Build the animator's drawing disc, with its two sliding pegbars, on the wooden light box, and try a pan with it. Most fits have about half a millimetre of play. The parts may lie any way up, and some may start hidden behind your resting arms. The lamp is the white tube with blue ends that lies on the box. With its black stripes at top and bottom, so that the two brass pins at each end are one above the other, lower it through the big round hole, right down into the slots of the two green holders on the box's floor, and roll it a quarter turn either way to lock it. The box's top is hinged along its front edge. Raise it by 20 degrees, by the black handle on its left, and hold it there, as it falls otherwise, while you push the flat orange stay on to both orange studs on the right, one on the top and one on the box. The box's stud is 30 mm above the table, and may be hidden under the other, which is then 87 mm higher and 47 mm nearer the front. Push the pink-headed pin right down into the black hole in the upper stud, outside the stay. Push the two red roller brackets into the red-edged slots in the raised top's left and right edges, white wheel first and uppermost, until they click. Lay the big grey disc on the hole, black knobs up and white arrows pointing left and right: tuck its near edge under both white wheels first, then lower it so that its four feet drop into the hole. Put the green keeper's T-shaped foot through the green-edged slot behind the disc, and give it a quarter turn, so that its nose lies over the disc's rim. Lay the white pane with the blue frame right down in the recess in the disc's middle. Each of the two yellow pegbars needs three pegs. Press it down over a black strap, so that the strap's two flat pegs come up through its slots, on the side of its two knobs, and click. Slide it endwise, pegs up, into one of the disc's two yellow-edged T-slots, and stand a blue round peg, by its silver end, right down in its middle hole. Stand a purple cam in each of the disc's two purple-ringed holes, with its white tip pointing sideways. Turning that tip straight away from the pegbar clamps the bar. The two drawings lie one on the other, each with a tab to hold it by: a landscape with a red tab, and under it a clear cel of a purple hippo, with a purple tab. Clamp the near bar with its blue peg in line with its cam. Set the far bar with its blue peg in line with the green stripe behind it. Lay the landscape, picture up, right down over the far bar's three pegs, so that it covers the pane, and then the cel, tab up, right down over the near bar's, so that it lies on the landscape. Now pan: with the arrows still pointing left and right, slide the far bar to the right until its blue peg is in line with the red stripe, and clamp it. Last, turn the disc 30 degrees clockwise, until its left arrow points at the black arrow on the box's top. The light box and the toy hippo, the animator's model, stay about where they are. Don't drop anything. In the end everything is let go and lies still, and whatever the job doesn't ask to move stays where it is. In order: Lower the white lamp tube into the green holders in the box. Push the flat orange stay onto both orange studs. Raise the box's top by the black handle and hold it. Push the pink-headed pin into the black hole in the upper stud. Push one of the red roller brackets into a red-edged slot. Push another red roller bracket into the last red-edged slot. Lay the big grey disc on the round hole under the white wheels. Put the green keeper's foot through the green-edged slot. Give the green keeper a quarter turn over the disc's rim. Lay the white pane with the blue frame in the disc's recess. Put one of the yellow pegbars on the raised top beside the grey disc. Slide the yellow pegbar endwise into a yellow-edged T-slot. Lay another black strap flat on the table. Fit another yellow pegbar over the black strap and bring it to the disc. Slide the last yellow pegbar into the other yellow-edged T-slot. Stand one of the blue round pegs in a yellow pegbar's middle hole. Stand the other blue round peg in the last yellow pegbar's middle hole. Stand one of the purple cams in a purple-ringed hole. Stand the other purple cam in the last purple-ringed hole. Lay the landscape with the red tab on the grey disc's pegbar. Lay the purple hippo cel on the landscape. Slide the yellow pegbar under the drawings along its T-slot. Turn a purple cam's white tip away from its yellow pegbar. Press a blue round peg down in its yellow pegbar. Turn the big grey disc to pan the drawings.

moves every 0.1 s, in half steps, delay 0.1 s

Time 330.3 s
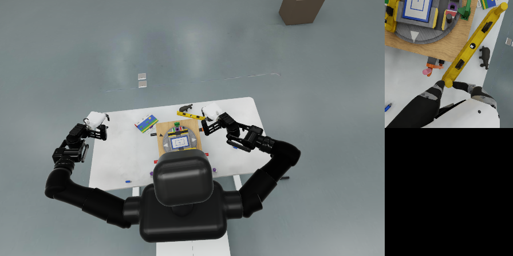C562 R514737388470594517463472589011e596690316 L381749386520594528513469594031e379687283

R427494472506484499492
R425494470506482499492
R425498470504482499492
R425500470506482499492
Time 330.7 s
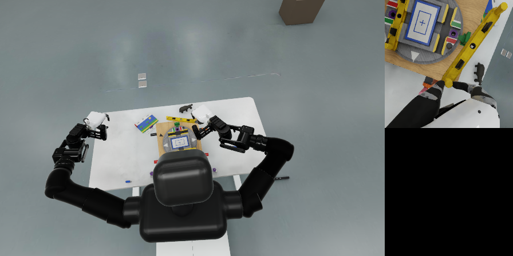C562 R501736382469593517453469583011e590690321 L381749386520594528513469594031e379687283

R425500470506482499492
R425508470504482497492
R427512472506484497492
R427512470506484499492e456520527
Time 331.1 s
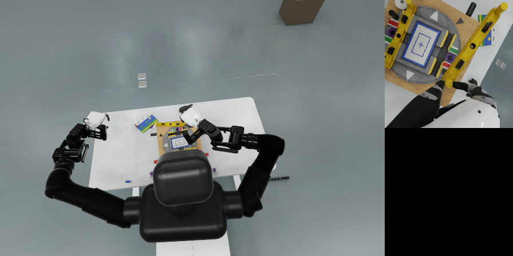C562 R487736377468593518444467576011e583691326 L381749386520594528513469594031e379687283

R429518471504484499492e456524525
R433530471502484498492
R433532469504484499492
R439534472504486499492
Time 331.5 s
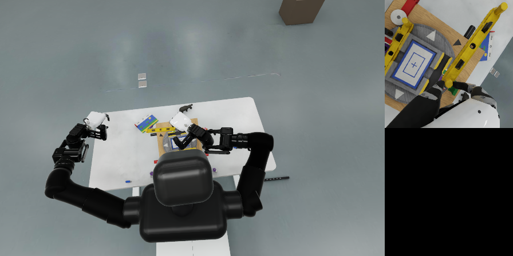C562 R473740371468593518436464568011e574695331 L381749386520594528513469594031e379687283

R448538477502488498492
R460534485502490498492
R468528486502492500492
R475520489
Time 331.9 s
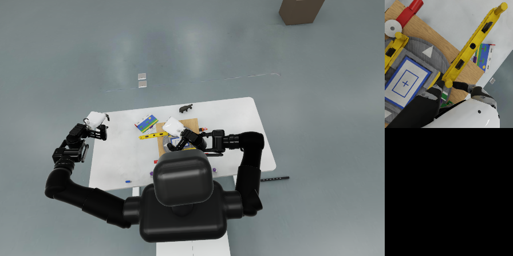C562 R464746368467593518431463562011e567698333 L381749386520594528513469594031e379687283

R486520496
R494520503
R498520504
R498516502
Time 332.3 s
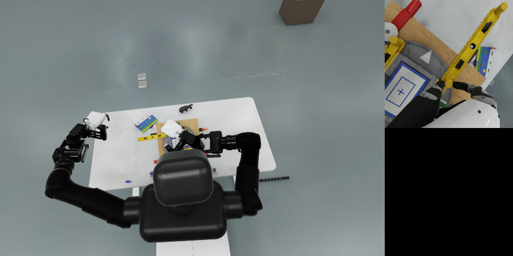C562 R462750368467593518430463561011e564701334 L381749386520594528513469594031e379687283

R498514502
R496512501e500522500
R496512501e500522500
R500518500
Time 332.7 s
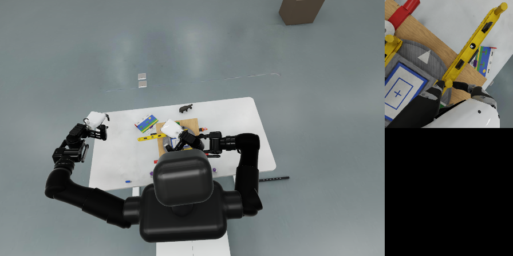C562 R462752369466592519430462561011e564703334 L381749386520594528513469594031e379687283

R500512500
R498504500
hold
hold
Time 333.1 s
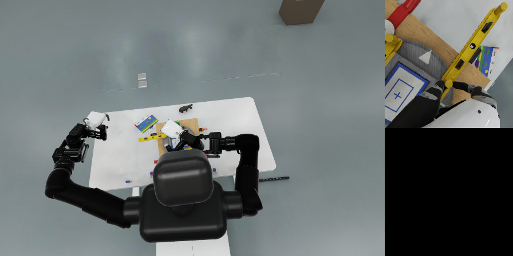C562 R462753369467593518430463561011e564705334 L381749386520594528513469594031e379687283

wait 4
R498500500498498500492
R494500501
R498502504
R498504502
R500506502
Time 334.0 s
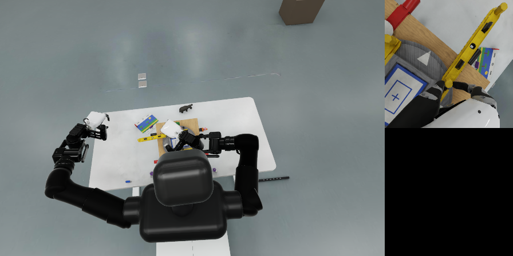C562 R461754369467593517430463561011e564705334 L381749386520594528513469594031e379687283

R500508502
R502508502
R502508502
R500504502
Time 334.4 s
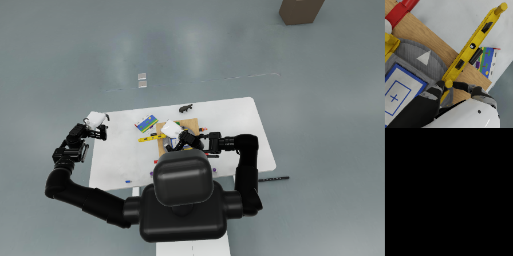C562 R461755369467593517429463561011e564706334 L381749386520594528513469594031e379687283

hold
hold
R500500500
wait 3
R506500501
R510500501
R510500503
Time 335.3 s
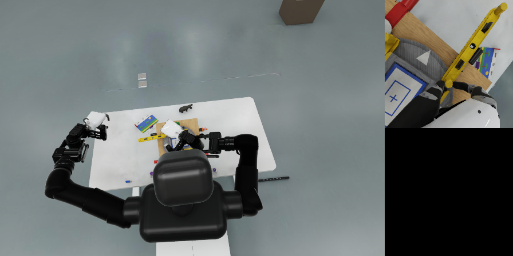C562 R461755370466593517429463560011e564706334 L381749386520594528513469594031e379687283

R510500503498502500492
R514500502
R512500502
R512500504
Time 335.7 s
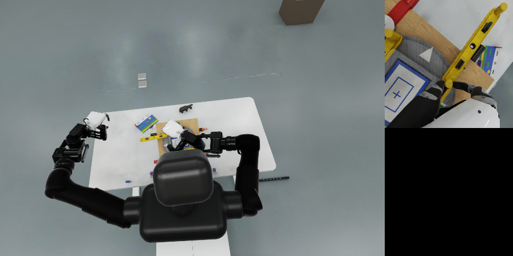C562 R463755370467593516430464561011e565705334 L381749386520594528513469594031e379687283

R512500504
R512500502
R512500502500500498492
R514500504
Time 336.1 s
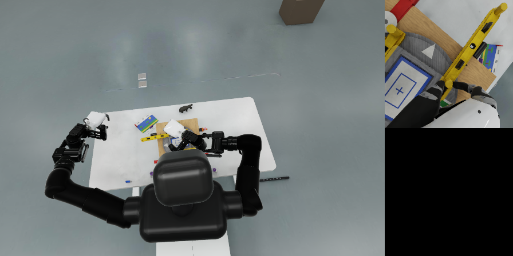C562 R465755370467593516430464561011e567705333 L381749386520594528513469594031e379687283

R512500504e513512496
R512500504e515514496
R514502502
R512500502
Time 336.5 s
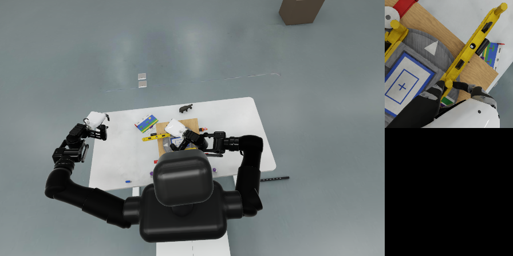C562 R467755371468593516429465561011e569706333 L381749386520594528513469594031e379687283

R512500502
R514500502
R512500502
R512500504
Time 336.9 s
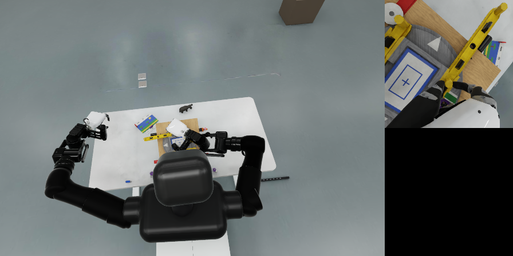C562 R469755371468593516429465561011e571706332 L381749386520594528513469594031e379687283

R514500504
R512500504
R508500501
R504500501
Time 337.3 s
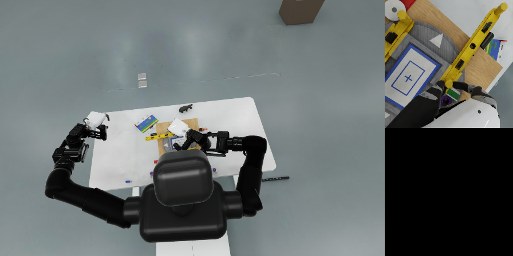C562 R471755372468593516429465561011e572706332 L381749386520594528513469594031e379687283

hold
hold
R502500500500500500519
R502500500500500500519
R500500500500500500511
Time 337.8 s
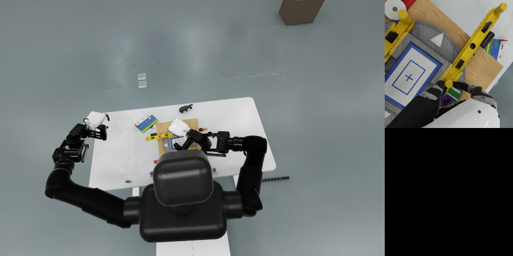C562 R471755372468593516429465561016e573706332 L381749386520594528513469594031e379687283

hold
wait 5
R496502499
R494506501
R496506501
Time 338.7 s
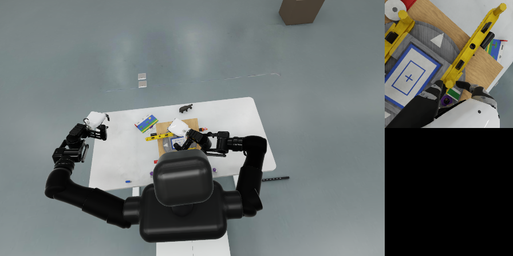C562 R471755372468593516429465561021e572706332 L381749386520594528513469594031e379687283

R499504496
R501504492
R503504490
R503504490
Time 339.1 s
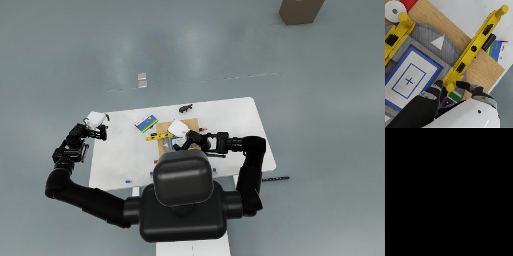C562 R470756370468593516429465561021e572706332 L381749386520594528513469594031e379687283

R505504493
R505504493
R508502497e511514495
R512500502e513514494
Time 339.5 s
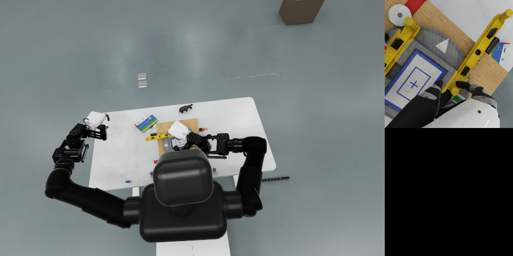C562 R471757369467593516429465561021e573707332 L381749386520594528513469594031e379687283

R516506502
R512502504
R511500506
R513500506
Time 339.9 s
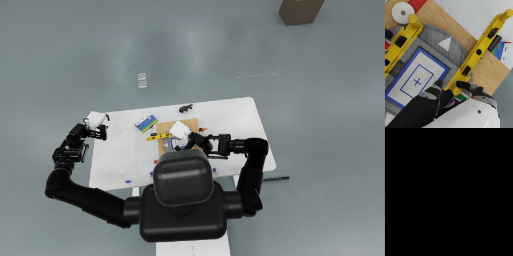C562 R472757369468593516429465561021e575708331 L381749386520594528513469594031e379687283

R515500506
R511500506
R511500506
R514500504
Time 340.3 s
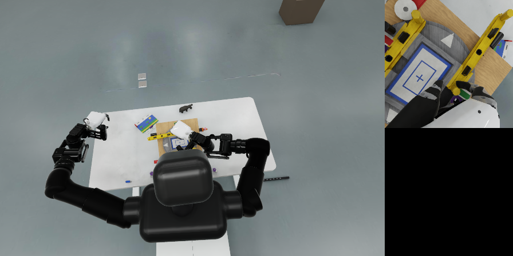C562 R474757369467593516429465561021e576708330 L381749386520594528513469594031e379687283

R515500506e513510494
R509500505e509512495
R512504504
R514502504
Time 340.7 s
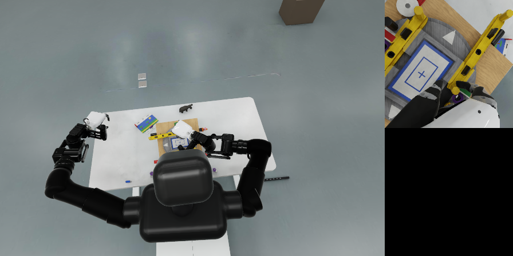C562 R476757370467593516429465561021e578709329 L381749386520594528513469594031e379687283

R516500504
R512500504
R511498506
R511498506
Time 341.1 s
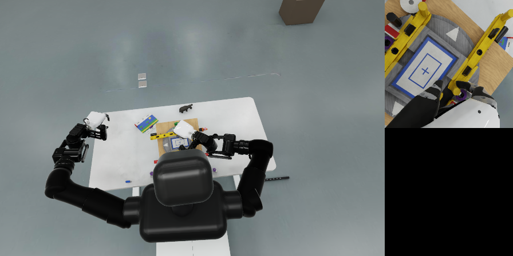C562 R478757370468593516429465561021e580709329 L381749386520594528513469594031e379687283

R513500506
R512500504
R508500503
hold
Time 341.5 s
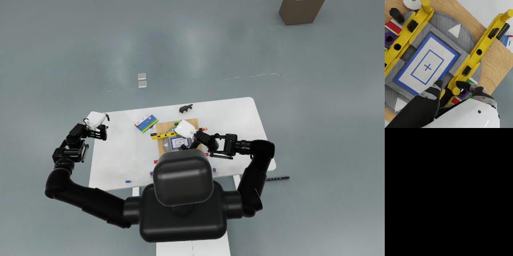C562 R480757370468593516429465561021e581709328 L381749386520594528513469594031e379687283

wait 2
R499500504
R497500506
R501498504
R508498503
R512498504
